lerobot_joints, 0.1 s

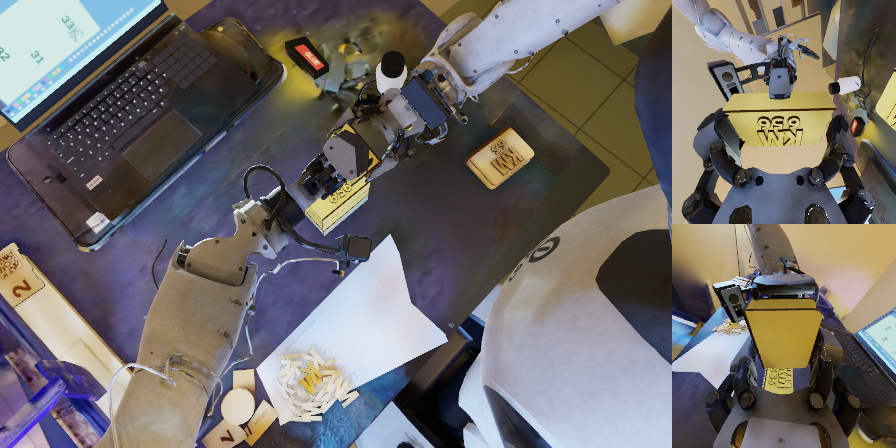R joints -160 50 126 -98 -32 -11 -53, 387 -13 229, 7 100 0, 97 -7 25, 76. L joints 1 -52 28 -86 112 45 31, 387 -22 229, -8 -100 -1, 26 -1 -97, 118. Camera 180 227 951, 20 -21 -96, -72 -70 0
{"right_j1.pos": -160.5, "right_j2.pos": 50.0, "right_j3.pos": 125.7, "right_j4.pos": -97.5, "right_j5.pos": -32.1, "right_j6.pos": -11.3, "right_j7.pos": -52.7, "right_grip.pos": 63, "left_j1.pos": 1.4, "left_j2.pos": -52.0, "left_j3.pos": 27.6, "left_j4.pos": -85.9, "left_j5.pos": 112.4, "left_j6.pos": 45.4, "left_j7.pos": 31.2, "left_grip.pos": 99}

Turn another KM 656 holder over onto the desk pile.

{"right_j1.pos": -160.5, "right_j2.pos": 50.0, "right_j3.pos": 125.7, "right_j4.pos": -97.5, "right_j5.pos": -32.1, "right_j6.pos": -11.3, "right_j7.pos": -52.7, "right_grip.pos": 29, "left_j1.pos": 3.2, "left_j2.pos": -51.6, "left_j3.pos": 25.2, "left_j4.pos": -85.6, "left_j5.pos": 113.1, "left_j6.pos": 44.7, "left_j7.pos": 32.0, "left_grip.pos": 65}
